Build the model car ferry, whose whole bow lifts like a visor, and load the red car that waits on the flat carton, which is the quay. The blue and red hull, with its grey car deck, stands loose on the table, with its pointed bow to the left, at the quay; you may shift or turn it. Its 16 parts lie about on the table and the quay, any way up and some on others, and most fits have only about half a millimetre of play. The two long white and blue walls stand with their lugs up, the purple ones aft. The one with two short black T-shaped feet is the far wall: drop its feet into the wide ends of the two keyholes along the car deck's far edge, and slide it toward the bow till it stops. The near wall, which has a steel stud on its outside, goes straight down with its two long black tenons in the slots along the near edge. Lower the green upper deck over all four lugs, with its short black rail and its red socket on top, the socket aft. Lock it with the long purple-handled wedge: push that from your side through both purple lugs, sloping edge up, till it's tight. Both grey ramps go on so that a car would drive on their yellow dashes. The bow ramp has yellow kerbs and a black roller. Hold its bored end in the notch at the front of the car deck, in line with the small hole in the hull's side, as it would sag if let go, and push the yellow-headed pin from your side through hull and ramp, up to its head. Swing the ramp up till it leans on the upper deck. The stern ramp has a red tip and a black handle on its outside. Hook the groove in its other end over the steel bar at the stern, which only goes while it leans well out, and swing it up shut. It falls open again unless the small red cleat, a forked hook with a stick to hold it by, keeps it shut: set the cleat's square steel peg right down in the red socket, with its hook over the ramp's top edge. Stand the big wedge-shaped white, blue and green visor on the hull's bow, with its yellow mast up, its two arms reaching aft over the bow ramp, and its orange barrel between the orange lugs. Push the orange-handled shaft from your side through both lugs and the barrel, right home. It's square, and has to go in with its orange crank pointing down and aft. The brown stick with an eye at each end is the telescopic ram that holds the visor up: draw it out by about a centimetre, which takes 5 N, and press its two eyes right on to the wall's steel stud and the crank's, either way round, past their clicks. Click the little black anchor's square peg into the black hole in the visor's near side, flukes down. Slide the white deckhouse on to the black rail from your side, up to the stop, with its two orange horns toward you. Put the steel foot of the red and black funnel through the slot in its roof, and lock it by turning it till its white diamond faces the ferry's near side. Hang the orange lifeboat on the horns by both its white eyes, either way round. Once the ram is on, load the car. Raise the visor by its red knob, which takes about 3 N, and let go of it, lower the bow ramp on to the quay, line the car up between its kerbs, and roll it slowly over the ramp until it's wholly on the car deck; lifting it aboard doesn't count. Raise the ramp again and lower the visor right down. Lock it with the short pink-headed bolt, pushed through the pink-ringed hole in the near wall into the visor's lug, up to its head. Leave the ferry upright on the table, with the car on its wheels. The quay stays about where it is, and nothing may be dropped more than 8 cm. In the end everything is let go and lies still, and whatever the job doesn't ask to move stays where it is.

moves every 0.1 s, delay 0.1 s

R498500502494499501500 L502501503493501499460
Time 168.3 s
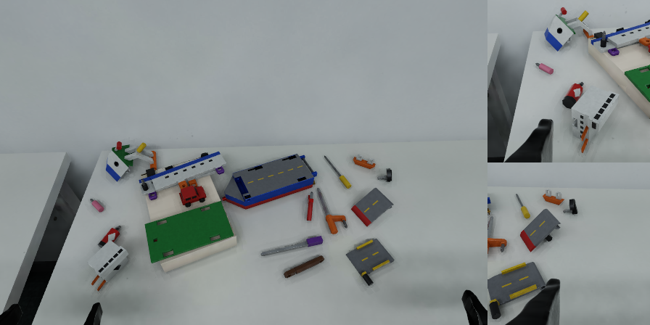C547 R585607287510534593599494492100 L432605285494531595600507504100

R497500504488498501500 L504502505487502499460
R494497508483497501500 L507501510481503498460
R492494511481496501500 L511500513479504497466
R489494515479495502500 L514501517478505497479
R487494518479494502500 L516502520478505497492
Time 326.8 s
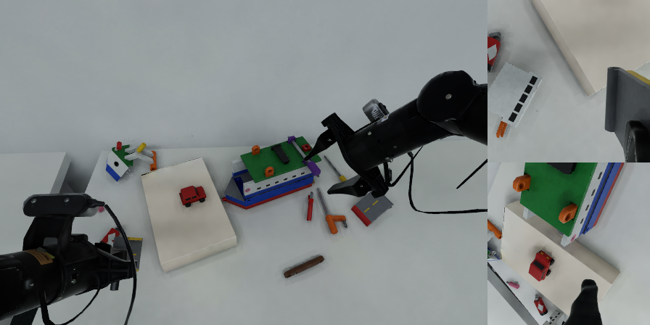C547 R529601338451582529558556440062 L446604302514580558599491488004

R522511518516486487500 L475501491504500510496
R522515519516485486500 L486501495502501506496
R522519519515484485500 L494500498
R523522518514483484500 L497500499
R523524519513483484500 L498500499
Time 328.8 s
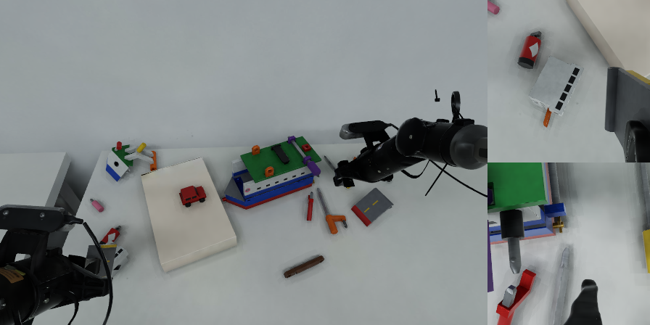C547 R555633361481589541596509526062 L440604300508579560599500487004

R509507508503496494500
R509507507503496495500
R508506508504496495500
R507505507504496496500
R506503505503497497500
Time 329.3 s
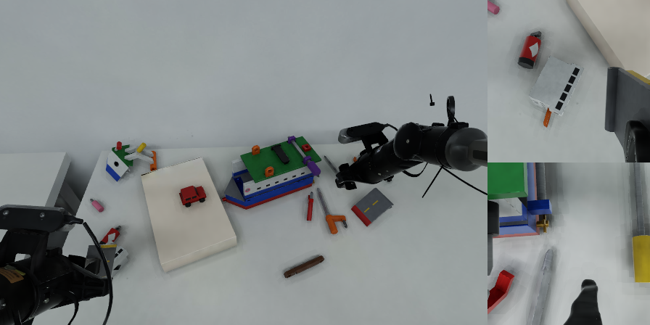C547 R557635363484589542595503531062 L440604300508579560599500487004

R505501504502498498500
R504501503
R503501502
R503500502
R503500502
R503500502
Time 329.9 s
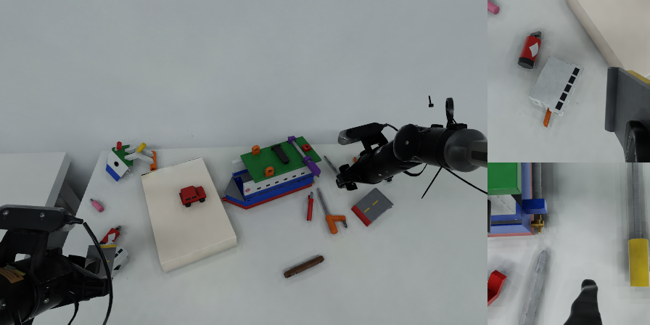C547 R558636363484589543594501533062 L440604300508579560599500487004

R502500501
hold
hold
hold
R500501499500500500467
R500501499500500500467
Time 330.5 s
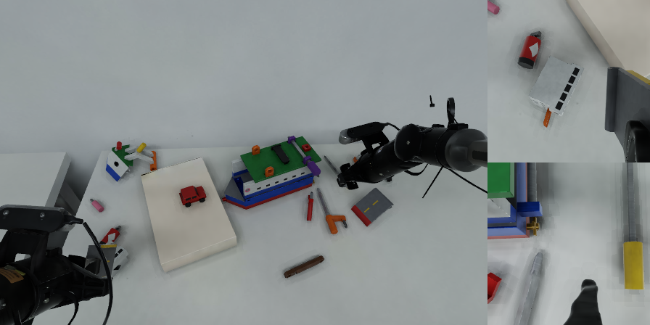C547 R558636364484588544594500533049 L440604300508579560599500487004

R500501499499500500480
hold
hold
hold
hold
R498507504
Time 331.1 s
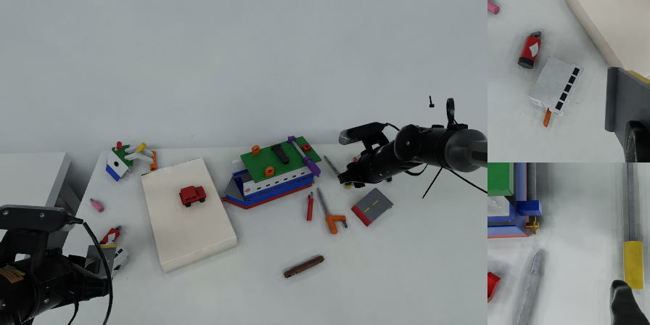C547 R558636364484589544594500533029 L440604300508579560599500487004

R497512507
R496512508
R496510508
R496507509
R496505510
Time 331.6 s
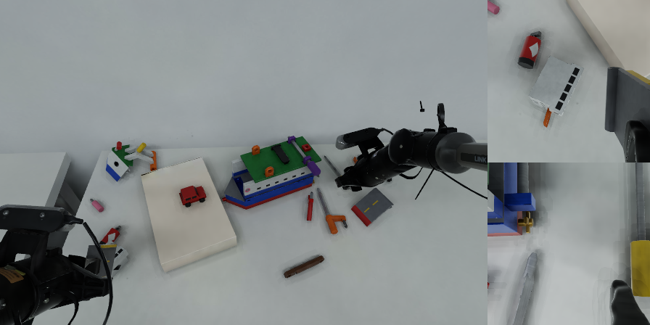C547 R558641365485590541594501533029 L440604300508579560599500487004

R497502508
R497502508
R496502508503500501500
R496504509
R496503508
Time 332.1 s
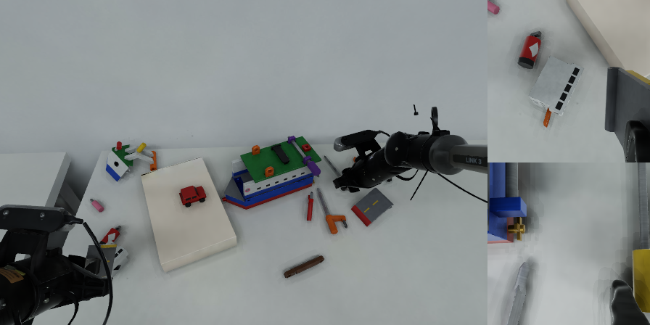C547 R558644366485590542594500533029 L440604300508579560599500487004

R496501507
R496499505
R496498504
R496498504
R496499503
R496499503
R497498502
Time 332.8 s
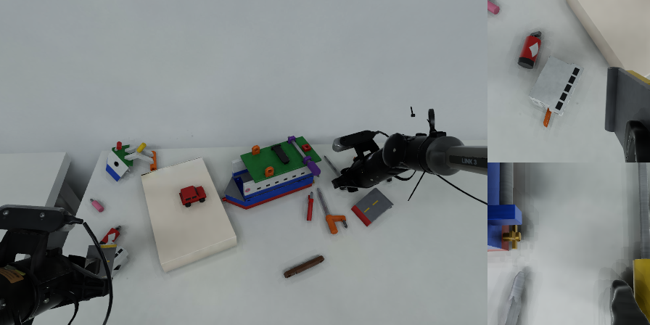C547 R558645368485589543594500533029 L440604300508579560599500487004

R497499502
R498499501
R498499501
hold
hold
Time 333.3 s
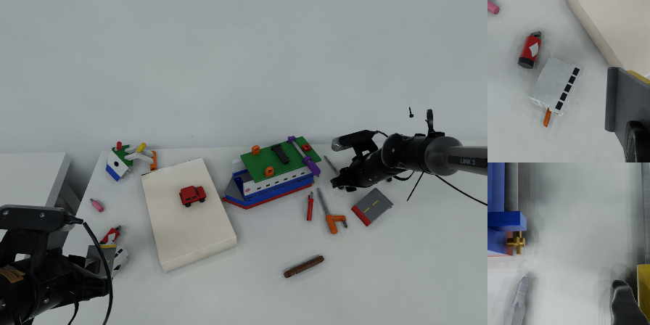C547 R557645368484589543594500533029 L440604300508579560599500487004

hold
hold
R501499500500500500471
R501499500500500500471
R501500500500500500486
R500500500500500500489
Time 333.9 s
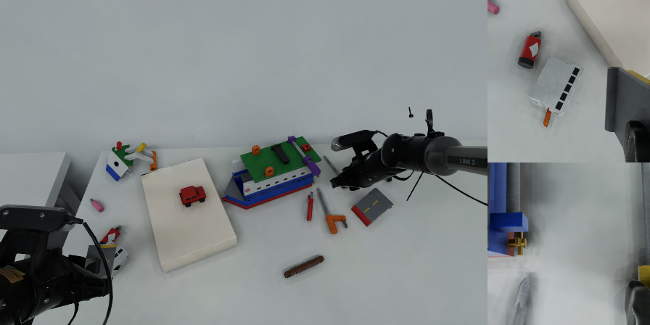C547 R557645368484589543594500533012 L440604300508579560599500487004

R501500500500500500489
R501500500500500500489
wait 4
R500489499 L509503511498498495496
R501478497 L518506523495496491496
R504472488501502500490 L524506534493494487496
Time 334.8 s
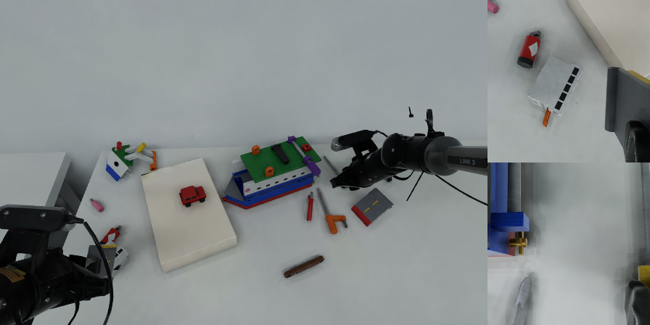C547 R557643368484589543594501534012 L441605302509581558599497488004

R508470480501503500490 L527505540492493485496
R508478478501503500490 L523503534494494487496
R509484471501504500490 L523504532495495487496
R511484466502504500490 L523504532495495488496
R512482463502505500490 L524504533494495488496
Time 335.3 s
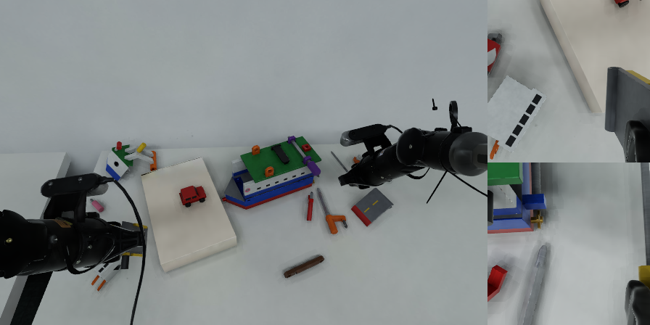C547 R559634360485588545595501531012 L449608313519585550598481496004

R513481463503505500490 L524504534494495487496
R514480462503505500490 L524505534493494487496
R514481462504505500490 L525506531493495487496
R513481462503505500490 L525507530492495487496
R513481462503505500490 L526507530492495487496
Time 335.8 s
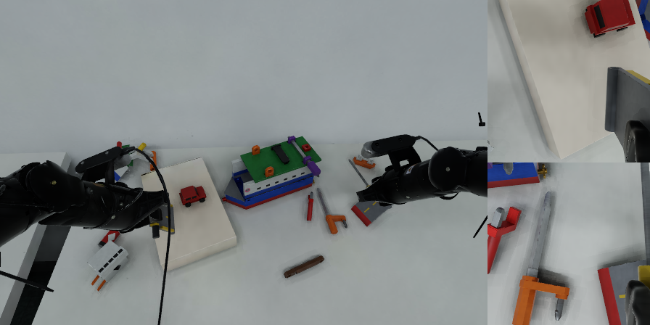C547 R563626343487586550597500525012 L458611327530585543593464507004

R513482462503505500490 L526507530492495487496
R513483461503505500490 L526507529491495487496
R514483461503505500490 L527506529491495487496
R513483462503505500490 L526506528491496487496
R513483461503505500490 L527506529491496487496
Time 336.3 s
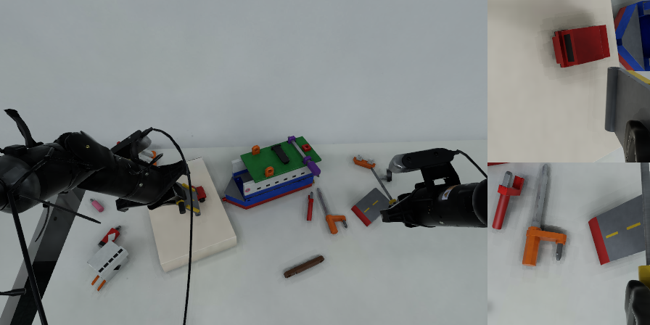C547 R567618329490583554598500519012 L466614339540584538586452517004

R513484458502505500490 L527507529491496486496
R513486458501505500490 L526506528492495487496
R513487460500505500490 L526506525492496487496
R512489464500505500490 L523505522493496489496
R511492469499504499490 L521504519493497491496
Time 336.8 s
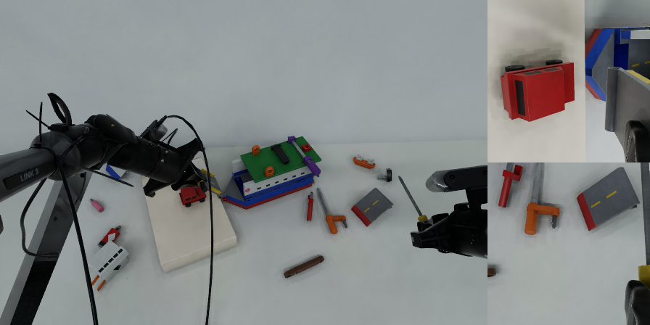C547 R571609313492580559599500513012 L474617352551579533575440529004

R510495473499504499490 L518504515494498492496
R508497479499503499490 L515503511496499493496
R507498482 L513505507497499495496
R506499485 L511505504498500497496
R506500486499502499490 L510506503
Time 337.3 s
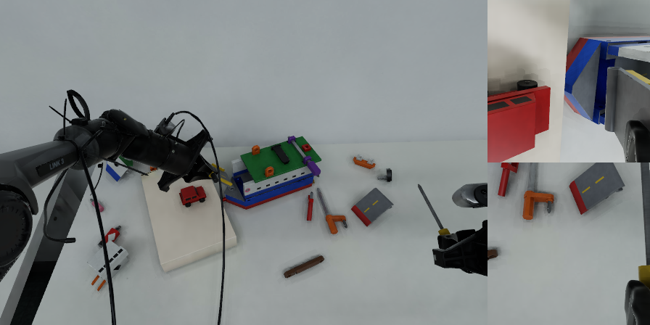C547 R573605306494579561600500510012 L478620356556577530569437534004

R505500487 L510506502
R505501487 L510506503
R505501488499502500490 L509506503
R505501489 L508505503
R504502492 L507503503
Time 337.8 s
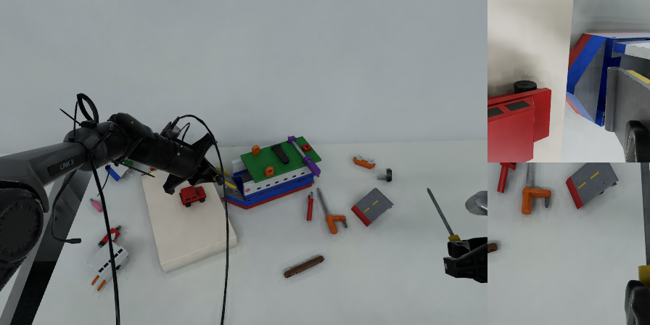C547 R574604303495579562600500509012 L480622356557577528569437535004

R503503494 L506501503
R502504495 L505500503
R502504496 L505499503
R502504496 L504499503
R501504496 L504500503
R501503496 L504500502
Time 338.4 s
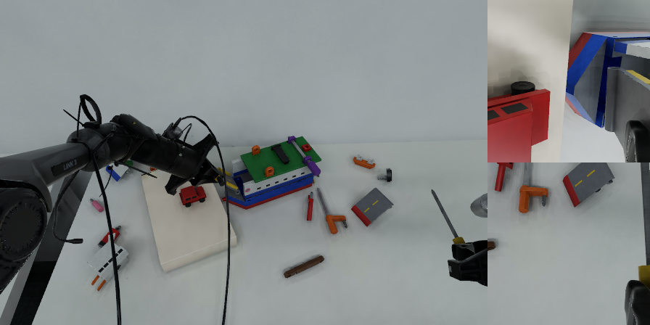C547 R575604302495579561600500508012 L481622357557577528569436535004

R501502498 L502500502
hold
hold
hold
hold
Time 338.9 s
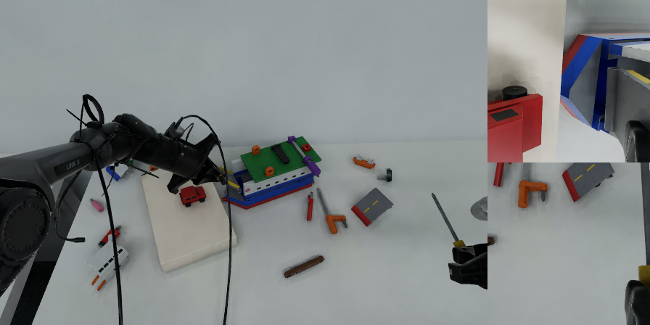C547 R575605301496579561600500508012 L482622357557577529569436534004

L503501501
L506501502
L508502503
L508502503
L507502503
L506501503500498500496
L503501502
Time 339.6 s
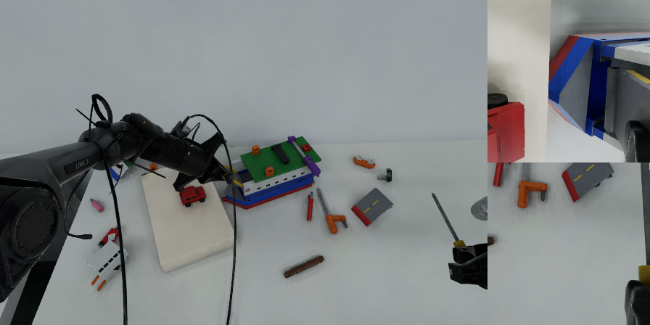C547 R575605301496579561600500508012 L485623359558577529569436534004

hold
hold
hold
hold
hold
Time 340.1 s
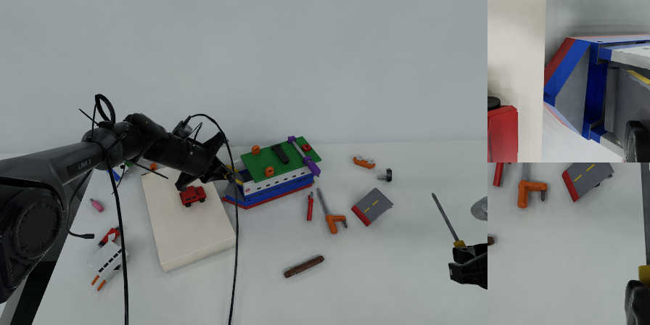C547 R575605301496579561600500508012 L485623359557577530568436534004

L500501499
L500502499
L500504498
L500505498
L500506498
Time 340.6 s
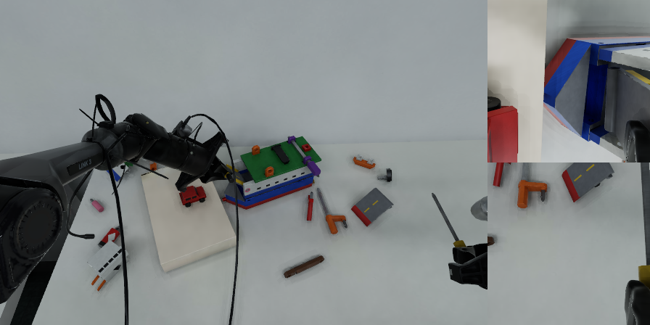C547 R575605301496579561600500508012 L485623359557577530568436535004

L500506498
L500505498
L500503499
L500502499
hold
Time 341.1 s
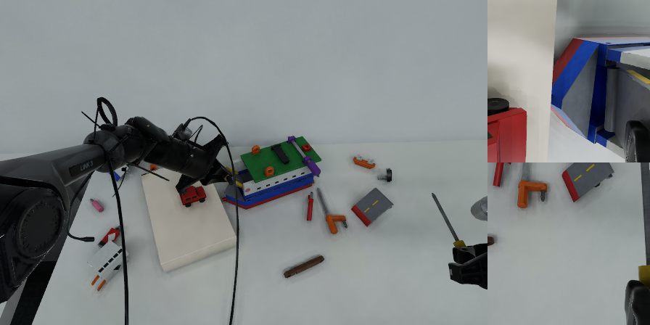C547 R575605301496579561600500508012 L485625359557577530568436535004

hold
hold
hold
L500501500
L499500502
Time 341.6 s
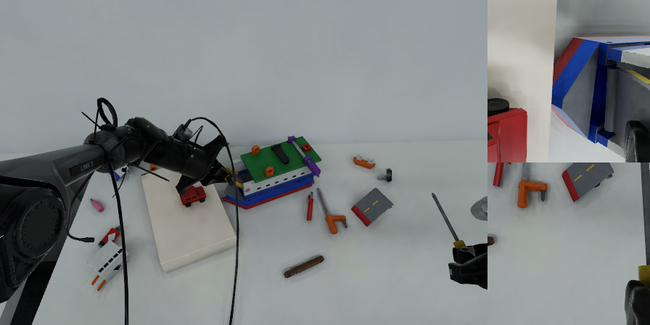C547 R575605301496579561600500508012 L485625359557577530568436535004

L497499504
L499500503502500501496
L500500501503500501496
L501502500504500502496
L501502499504500502496
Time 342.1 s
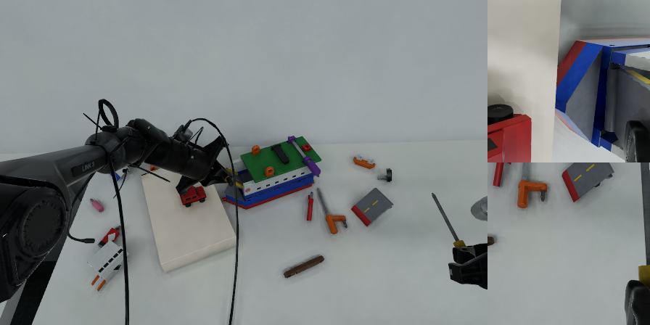C547 R575605301496579561600500508012 L485627359556577530569436534004

L501500499505500501496
L502498499505500501496
L502497499505501501496
L503497499505501501496
L502495499504501501496
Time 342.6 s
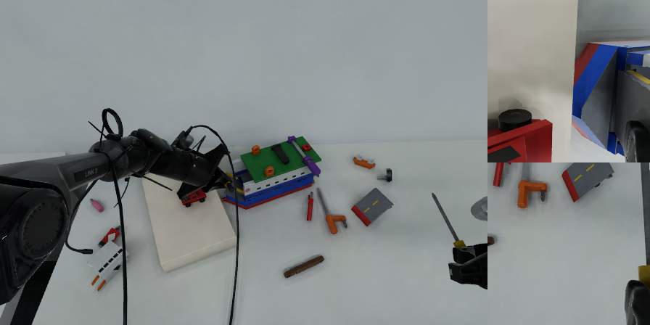C547 R575605301496579561600500508012 L485629358554577534570436532004

L502494500
L502494500
L501494500
L501494500
L501494500
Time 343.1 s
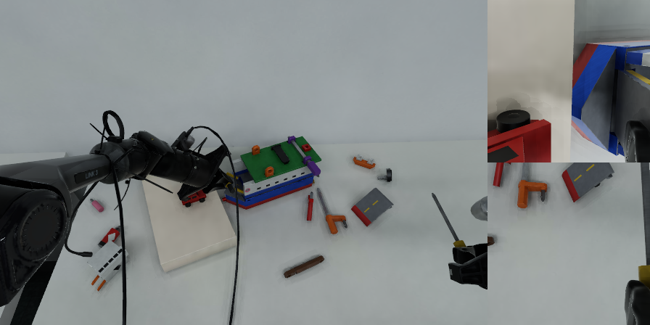C547 R575605301496579561600500508012 L485629358554577535571436530004

L501496500
L501498500
hold
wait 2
R487506504499498500490
R474513508498496499490
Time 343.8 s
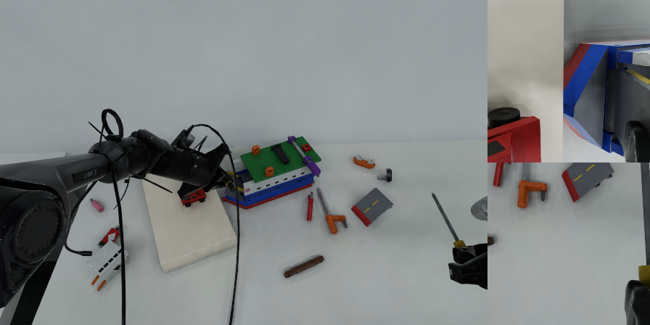C547 R575605301495579561600500508012 L485628358554576535571436529004

R474511508499497499490
R472514509499497499490
R469516511499496499490
R463518513499495499490
R474512509499496499490
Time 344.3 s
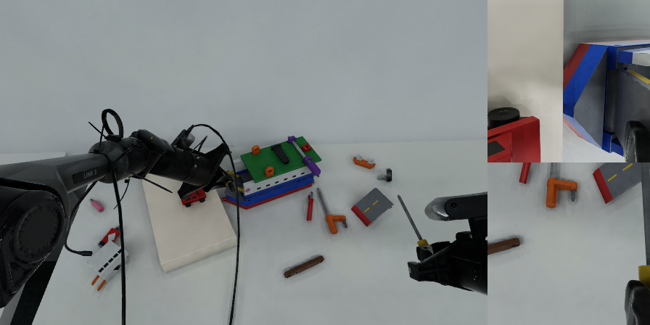C547 R562611305493581558599500513012 L485628358554576535571436529004

R473511510500496500490
R468511512500495500490
R460514515500495500490
R469509512500496500490
R469510512500496500490
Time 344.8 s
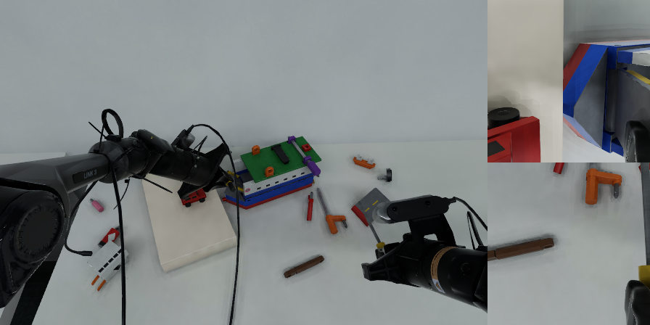C547 R550618309491583555598499518012 L485628358554576535571436529004

R467512512499495499490
R461515514499494499490
R470510511500495500490
R469511511500495500490
R466512511500495499490
